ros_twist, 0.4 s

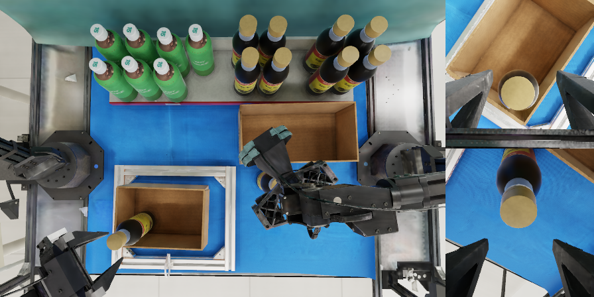R -49 -116 282, 0 -1 -100, 57 -82 1, 54. L -166 239 298, 29 -50 -82, -84 -54 4, 53. Camera 3 2 870, 6 2 -100, 0 -100 -2

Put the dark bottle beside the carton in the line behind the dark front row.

right_twist: {linear: {x: -0.001, y: 0.008, z: -0.017}, angular: {x: 0.00, y: 0.00, z: 0.00}}
right_gripper: {position: 0.054}
left_twist: {linear: {x: -0.003, y: 0.017, z: -0.014}, angular: {x: 0.00, y: 0.00, z: 0.00}}
left_gripper: {position: 0.054}
